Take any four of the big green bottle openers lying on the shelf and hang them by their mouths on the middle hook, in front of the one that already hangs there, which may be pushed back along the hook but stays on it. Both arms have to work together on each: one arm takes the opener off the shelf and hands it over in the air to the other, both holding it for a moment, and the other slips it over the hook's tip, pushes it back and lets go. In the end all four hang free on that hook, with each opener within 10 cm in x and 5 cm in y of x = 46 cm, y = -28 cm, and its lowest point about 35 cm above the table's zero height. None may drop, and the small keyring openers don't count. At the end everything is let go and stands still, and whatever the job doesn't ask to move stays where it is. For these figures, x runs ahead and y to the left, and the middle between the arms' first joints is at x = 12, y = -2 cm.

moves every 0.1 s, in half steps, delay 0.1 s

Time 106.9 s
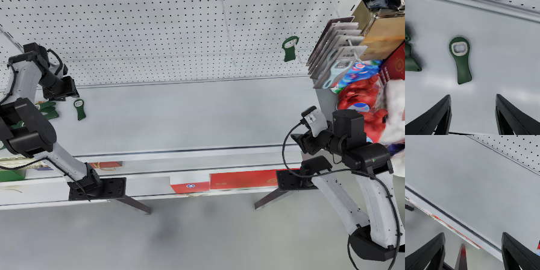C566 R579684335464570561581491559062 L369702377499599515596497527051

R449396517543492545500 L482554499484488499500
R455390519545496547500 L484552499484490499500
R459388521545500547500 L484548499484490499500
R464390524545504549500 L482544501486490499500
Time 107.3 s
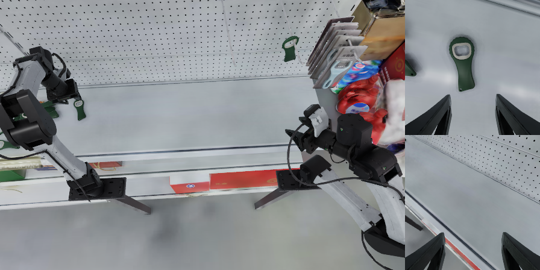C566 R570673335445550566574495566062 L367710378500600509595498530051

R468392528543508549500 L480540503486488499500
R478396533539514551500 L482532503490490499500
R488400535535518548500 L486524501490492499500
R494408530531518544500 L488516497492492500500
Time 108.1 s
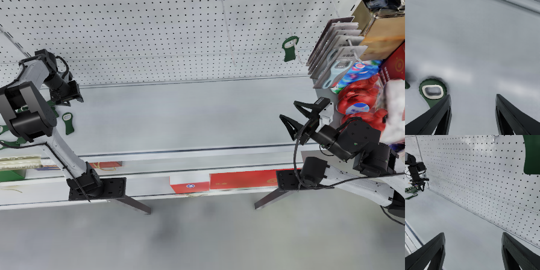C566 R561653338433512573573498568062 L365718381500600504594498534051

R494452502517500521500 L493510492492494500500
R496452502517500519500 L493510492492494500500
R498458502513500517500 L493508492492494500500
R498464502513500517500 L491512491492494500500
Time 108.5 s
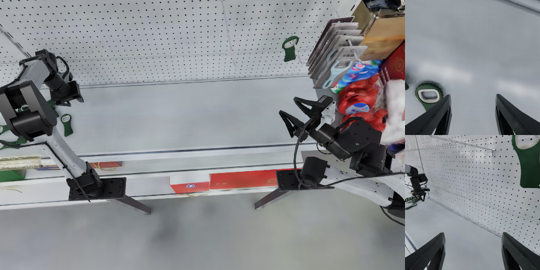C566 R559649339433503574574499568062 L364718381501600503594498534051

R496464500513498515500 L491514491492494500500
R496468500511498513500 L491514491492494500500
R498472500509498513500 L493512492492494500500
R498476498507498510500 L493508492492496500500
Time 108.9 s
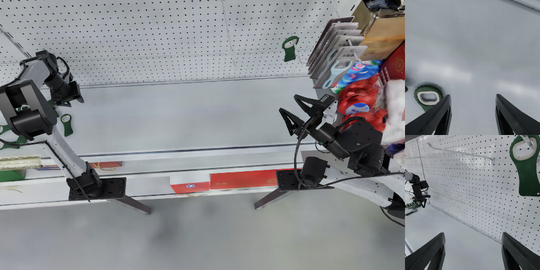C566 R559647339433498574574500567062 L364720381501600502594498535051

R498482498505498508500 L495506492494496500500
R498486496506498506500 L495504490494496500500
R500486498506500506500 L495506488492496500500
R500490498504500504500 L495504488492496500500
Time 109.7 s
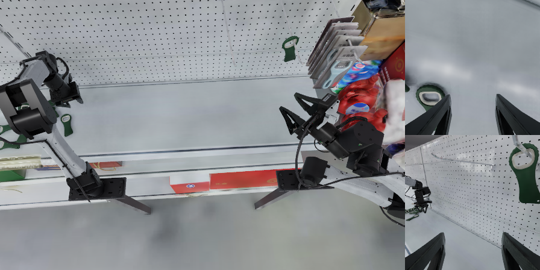C566 R558644339432493573573500568062 L363721381501600500593499537051

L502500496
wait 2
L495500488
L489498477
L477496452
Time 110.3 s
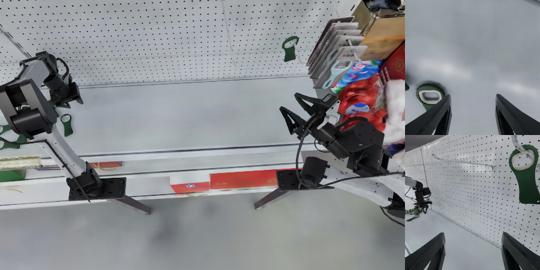C566 R558644339432493573573500568062 L363721380501600499593500537051

L468488440502504500500
L469480450506508502500
L470476462510510505500
L476482470510512505500
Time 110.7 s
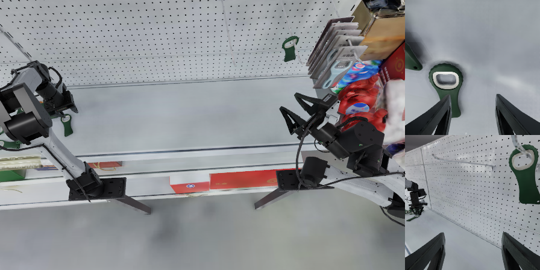C566 R558644339432493573573500568062 L358722369503600495592499540051

L480486473508512502500
L479486477508512502500
L483486483508510504500
L489486489508510504500
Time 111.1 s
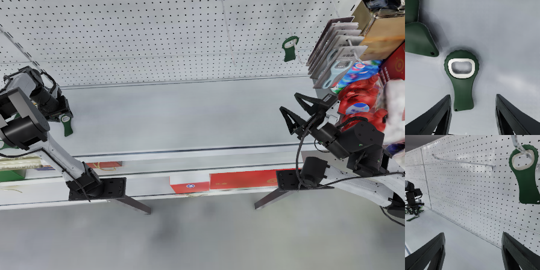C566 R558644339432493573573500568062 L355721364503600496592499538051

L491486491508510504500
L488488493508508502500
L489488491508508502500
L489488491508508502500
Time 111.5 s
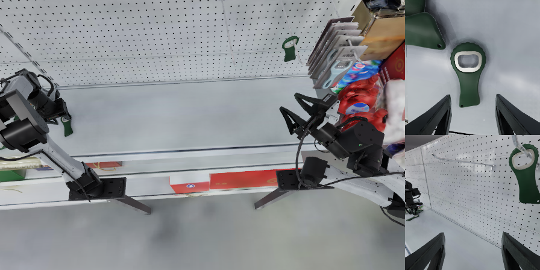C566 R558644339432493573573500568062 L354721361502600496593499537051

L492488496508508502500
L496488502508508504500
L498488506508506504500
L498488506506506502500
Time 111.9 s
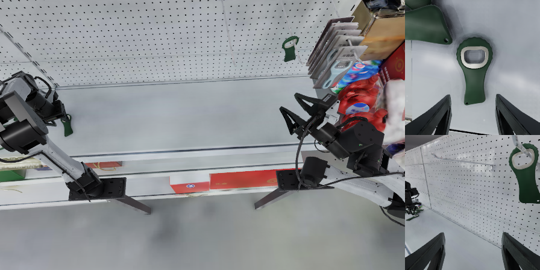C566 R558644339432493573573500568062 L353721359502600496593499536051

L498488506506506502500
L498488506506506502500
L498488506506504502500
L500492506506502502500
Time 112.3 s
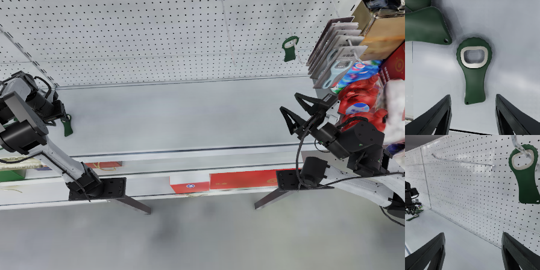C566 R559644339432493573573500568062 L352720359502600497594499534051

L500496504
hold
hold
L502504498
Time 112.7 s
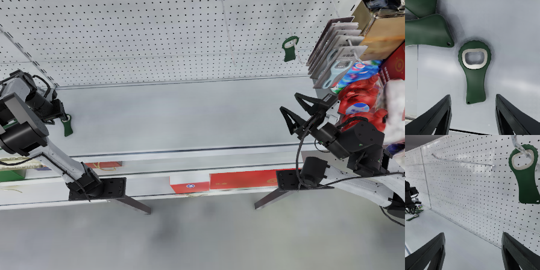C566 R559644339432493573573500568062 L352719360500600500594500534051

L502504498
hold
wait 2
R496498502 L502510502
R492496505502502500500 L502520502
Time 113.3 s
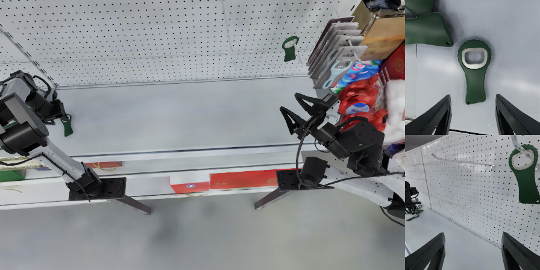C566 R559644339432493573573500568062 L352719360500600499594500534051

R479492513506506502500 L504540502500496500500
R467490518508510504500 L506554504
R448492525510514505500 L504558506
R442498528510520505500 L501554508
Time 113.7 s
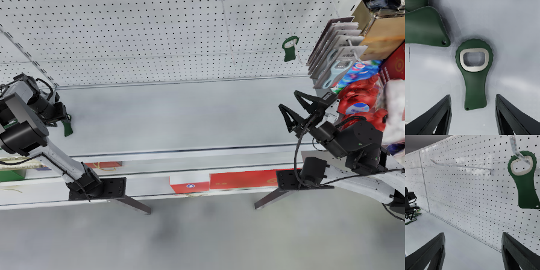C566 R556642340434491574575500567062 L353724359500600500594500534051

R460498526510520505500 L500540508
R469494520509520509500 L500530508
R477492515509520511500 L500524506
R471498508507518510500 L502524502
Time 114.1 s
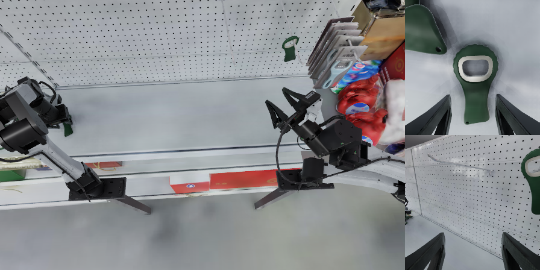C566 R549643343440488579579498561062 L352728360499600501594500534051

R476506506506516506500 L504522498494496496500
R484508505504514504500 L506520498494496496500
R488504503504512506500 L506518498494496496500
R486508501502510506500 L506516500496496498500
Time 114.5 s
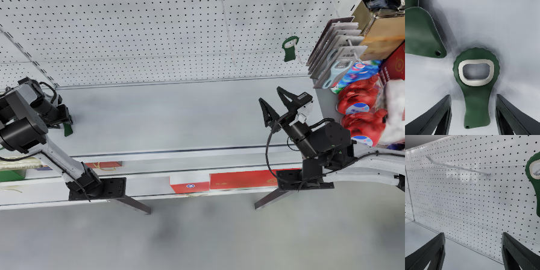C566 R545642344446484583584499555062 L352729360499600501594500534051

R480516501502510502500 L506514500
R480520499500508500500 L504512498
R482520497500508500500 L502508500
R490518495 L502504500
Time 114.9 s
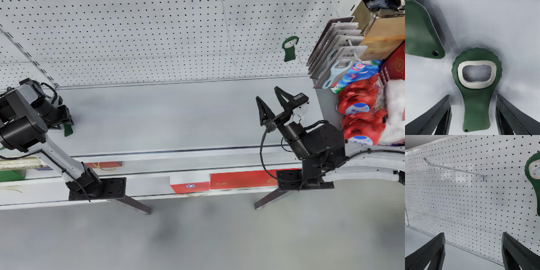C566 R543642345450483585586501550062 L352730360500600500593500536051

R494516496 L502504500
R496516496 L502504500
R492516496 L502504500
R490518495 L502504500498502498460
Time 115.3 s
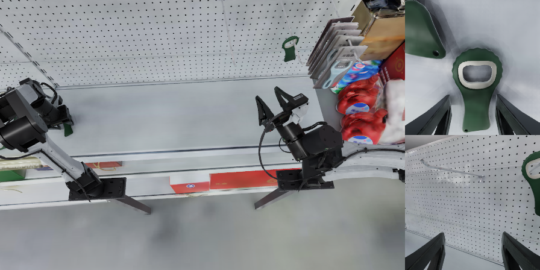C566 R543642345453482587588503548062 L352730360500600500593500537051

R490520495500496494500 L502504500498502498460
R490518495500496494500 L502504498498502498468
R492512498 L502504496498502498471
R494506498 L502504496498502498471
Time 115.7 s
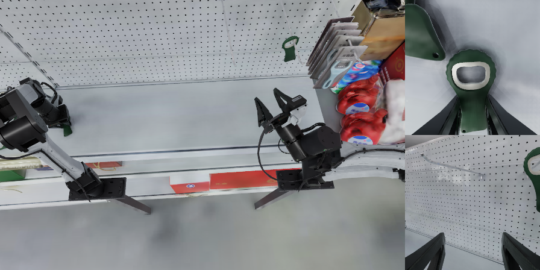C566 R543644345453483586588501548062 L352730360500600500593500536030

R494502498 L502504496498502498471
R496502498 L502504496
R496500498 L502504498
L502504496
L502504498
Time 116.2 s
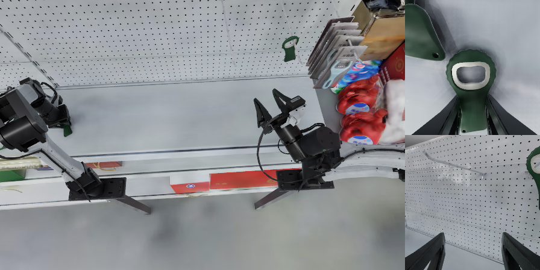C566 R542644344452483586587501549062 L352730360500600500593500536030

L502504496
L502504496
L502504496
L502504496
L502504496
L502504496
L502504498
L502504496
L502504496
R494504502498498504500 L502492498
R486506501494496506500 L502480498
R472512502487492511500 L506456500500500498490
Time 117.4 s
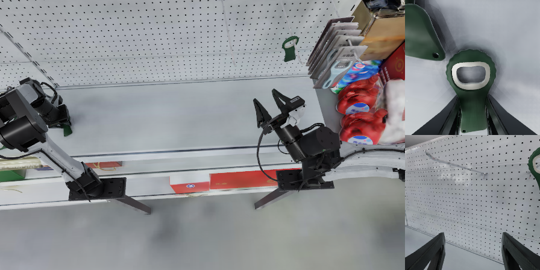C566 R542645344451483586587501550062 L352730360500600500593500536030

R460516504481490519500 L510430503
R454516503478486525500 L531420520512500493490
R454510505476486529500 L550416537523500487490
R466494504478488531500 L552426535527498488490
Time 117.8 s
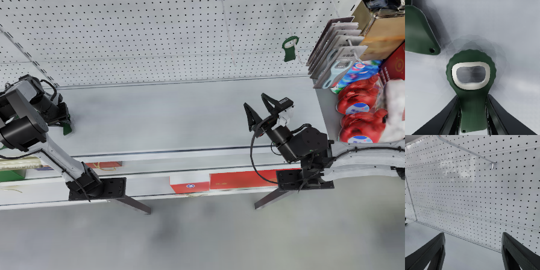C566 R535651344446489584584506555062 L355726361503600498594498535030

R472486506480490533500 L562434540529498484490
R472482506480490533500 L567438546533496482490
R467488508478490533500 L581442549535498478490
R478480507484494529500 L562450538529498482490
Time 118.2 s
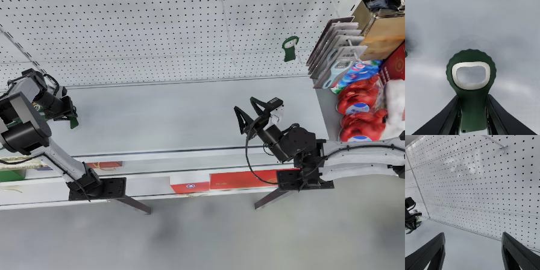C566 R528655344441493581579518559062 L364721366511599508593487534030

R478480507484494529500 L562450536529496480490
R475478508484492531500 L564448540531496478490
R469480510480492535500 L579442543534498474490
R465482510480490535500 L589436546536502472490
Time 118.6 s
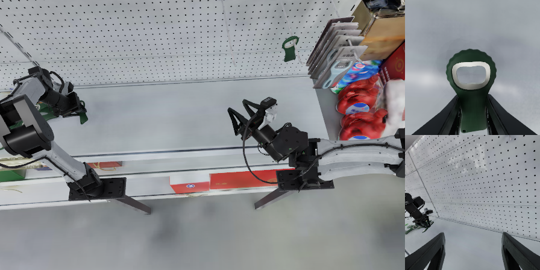C566 R523658344438496578575528560062 L374718370521596516591474532030

R463480508480490537500 L591432544538502470490
R463478508480490537500 L590432540536502468490
R461476508480490539500 L590430536536502466490
R461474510478490539500 L590426536534502466490
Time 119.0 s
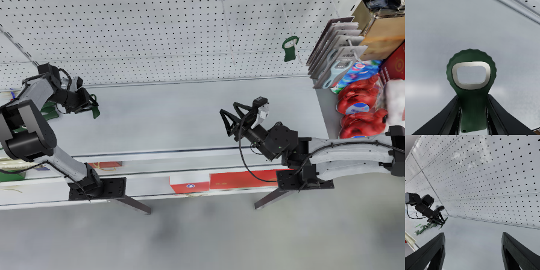C566 R517661344434499575568540561062 L388713375535590526587459526030

R461474510478490539500 L590426532534504464490
R461474510480490537500 L592422528534506464490
R461476510480490537500 L593420524532506464490
R461478510480490537500 L593420522532508462490
